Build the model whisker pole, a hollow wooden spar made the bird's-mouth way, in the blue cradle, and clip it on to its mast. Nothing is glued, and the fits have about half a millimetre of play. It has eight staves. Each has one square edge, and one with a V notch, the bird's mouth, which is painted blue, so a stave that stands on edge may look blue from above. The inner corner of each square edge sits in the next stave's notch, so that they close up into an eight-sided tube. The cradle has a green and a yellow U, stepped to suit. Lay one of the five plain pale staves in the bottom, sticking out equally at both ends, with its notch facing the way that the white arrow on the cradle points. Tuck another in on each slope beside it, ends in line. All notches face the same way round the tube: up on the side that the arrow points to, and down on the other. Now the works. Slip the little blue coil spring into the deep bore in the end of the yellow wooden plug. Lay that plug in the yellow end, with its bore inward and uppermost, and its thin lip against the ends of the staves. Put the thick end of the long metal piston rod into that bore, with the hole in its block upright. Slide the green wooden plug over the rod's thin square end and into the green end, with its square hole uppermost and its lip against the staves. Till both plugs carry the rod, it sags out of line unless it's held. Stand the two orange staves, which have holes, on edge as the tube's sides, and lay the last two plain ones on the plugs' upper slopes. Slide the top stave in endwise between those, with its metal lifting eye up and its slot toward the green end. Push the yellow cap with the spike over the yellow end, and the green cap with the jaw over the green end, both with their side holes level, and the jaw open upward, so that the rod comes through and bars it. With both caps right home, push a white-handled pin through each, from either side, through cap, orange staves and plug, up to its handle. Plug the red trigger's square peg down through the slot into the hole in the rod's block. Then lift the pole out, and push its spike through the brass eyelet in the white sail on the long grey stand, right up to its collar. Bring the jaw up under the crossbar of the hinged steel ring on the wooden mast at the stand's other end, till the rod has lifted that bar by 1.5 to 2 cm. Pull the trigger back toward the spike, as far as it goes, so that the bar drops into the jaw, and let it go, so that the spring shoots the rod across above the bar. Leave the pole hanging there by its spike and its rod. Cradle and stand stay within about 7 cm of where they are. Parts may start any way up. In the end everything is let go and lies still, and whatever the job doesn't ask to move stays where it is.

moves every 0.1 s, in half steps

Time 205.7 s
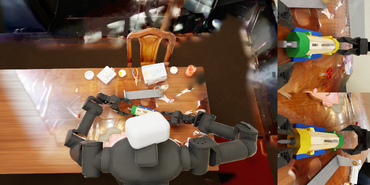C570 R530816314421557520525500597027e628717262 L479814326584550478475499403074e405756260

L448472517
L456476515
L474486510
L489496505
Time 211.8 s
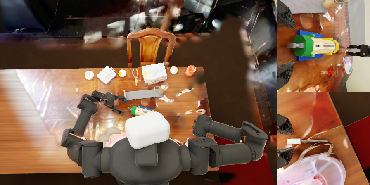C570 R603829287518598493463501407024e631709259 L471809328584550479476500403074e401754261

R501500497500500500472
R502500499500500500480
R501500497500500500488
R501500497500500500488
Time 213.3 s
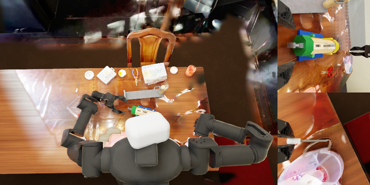C570 R601820287514599491458497409012e632704258 L471809328584550479476500403074e401754261

R447438563504528524490
R431446580506538532490
R420458595503546536490
R417466597499550538490
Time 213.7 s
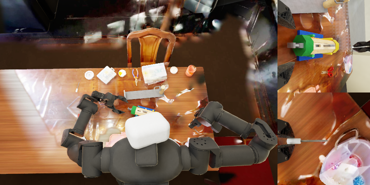C570 R585811300487599490436484425012e632701260 L471809328584550479476500403074e401754261

R409474600495550542490
R412478597491550544490
R410484596487550543490
R409488594481548541490
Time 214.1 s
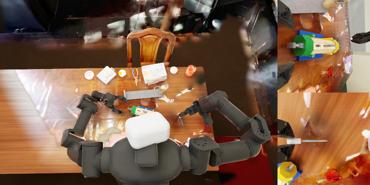C570 R568807315458590491424459450012e630708266 L471809328584550479476500403074e401754261

R406494593478544543490e459578556
R408498592473542543490e449582558
R407502586468542545490
R407504586467538544490
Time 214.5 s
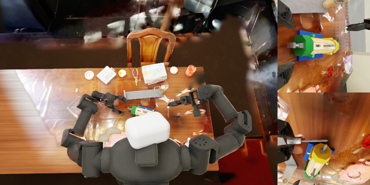C570 R548806333430571493431429484012e620723278 L471809328584550479476500403074e401754261

R419514578469532538490
R428522568472526535490
R454538545481516522490
R473546528488508512490
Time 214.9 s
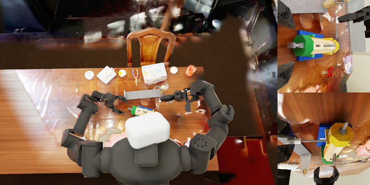C570 R534812346413549496450414511012e602733292 L471809328584550479476500403074e401754261

R491538513495504504490
R496528506
R501514502
R498506501
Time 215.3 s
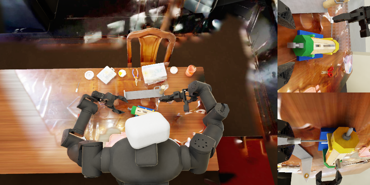C570 R533817347413549496451414512012e597735295 L471809328584550479476500403074e401754261

hold
hold
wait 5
R498500496
R497500493
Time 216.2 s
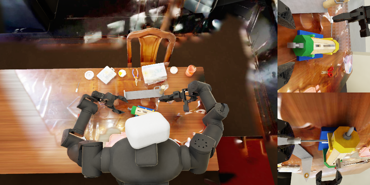C570 R533817348413549496451414512012e597735296 L471809328584550479476500403074e401754261

R497500488
R499500487
R499500487
R497500488
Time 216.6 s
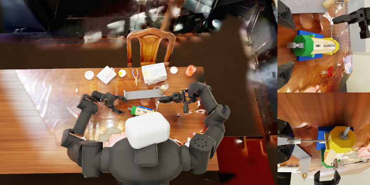C570 R532817345413549496451414512013e599736293 L471809328584550479476500403074e401754261

R497500488
R500500489
R500500491
R500502491
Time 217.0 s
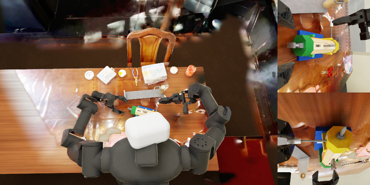C570 R531817343413549496451414512013e601736291 L471809328584550479476500403074e401754261

R499500494
hold
hold
hold
R499500494
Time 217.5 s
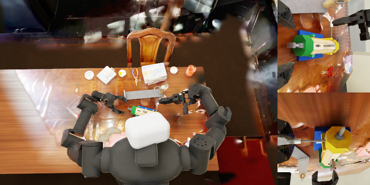C570 R531817343413549496451414512013e602737290 L471809328584550479476500403074e401754261

R499500492
R497500488
R498500486
R496502482
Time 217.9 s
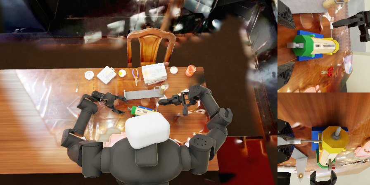C570 R531817341413549496451414512013e603737288 L471809328584550479476500403074e401754261

R498502486
R497502484
R496502482
R496502482
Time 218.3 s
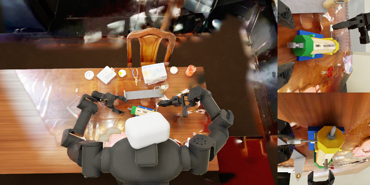C570 R530817338413548496451413512013e605738285 L471809328584550479476500403074e401754261

R497502484
R496502482
R496502482
R495502480
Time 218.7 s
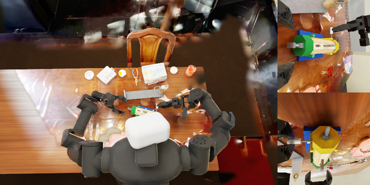C570 R529817335413548496451413512013e607738282 L471809328584550479476500403074e401754261

R495502480
R495502480
R497502479
R495502480
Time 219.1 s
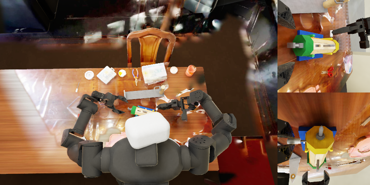C570 R528817332413548496452413512013e609738280 L471809328584550479476500403074e401754261

R496502482
R497502484
R498502486
R498502486
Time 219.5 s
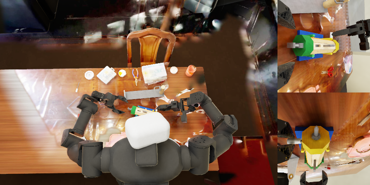C570 R528817329413548497452413512013e611738278 L471809328584550479476500403074e401754261

R498502486
R498502490
R500502496
R500502496
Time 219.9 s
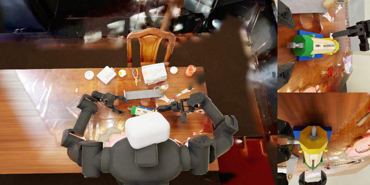C570 R527817328413548497452413512012e611738277 L471809328584550479476500403074e401754261

R500502496
R500502496
R500502496
R500502496
R500502496
R501502497
R501502497
R501502497
R501502497
R501502497
R501502497497500499514
R501502497497500499510
R499502498500500500508
R499498507
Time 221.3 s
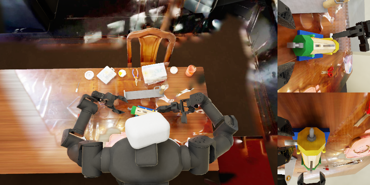C570 R527817327413549495451414513021e611738277 L471809328584550479476500403074e401754261

R499496507
R500496509
R500496509
R506494508
R511492510
R525484511
R536476512
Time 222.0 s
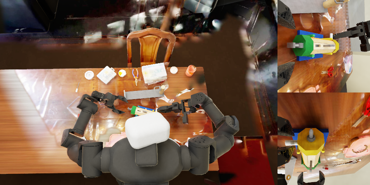C570 R530816326413548495451414513021e612737276 L471809328584550479476500403074e401754261

R542472514
R539472513
R524482513
R508490514
